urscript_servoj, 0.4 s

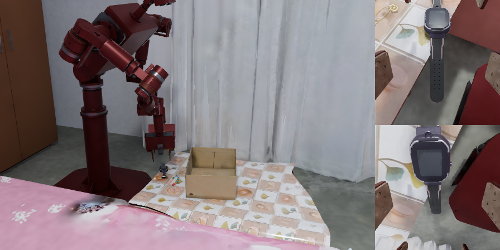R joints 8 97 -35 -79 -130 -49 -3, 219 -78 66, -3 19 -98, -92 -40 -5, 74. L joints 53 93 -34 -78 -1 31 14, 187 10 69, 30 -64 -71, -90 -43 1, 74. Camera 959 -1740 905, -32 88 -34, 94 34 0
servoj([0.1313, 1.6931, -0.6173, -1.3853, -2.2766, -0.8601, -0.0507]) # right
rq_move(0) # right
servoj([0.9331, 1.6178, -0.6014, -1.3616, -0.0197, 0.5373, 0.2450]) # left
rq_move(0) # left

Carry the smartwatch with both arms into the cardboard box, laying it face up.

servoj([0.1208, 1.6940, -0.6252, -1.3535, -2.2787, -0.8415, -0.0729]) # right
rq_move(46) # right
servoj([0.9237, 1.6186, -0.6010, -1.3293, -0.0296, 0.5113, 0.2479]) # left
rq_move(111) # left
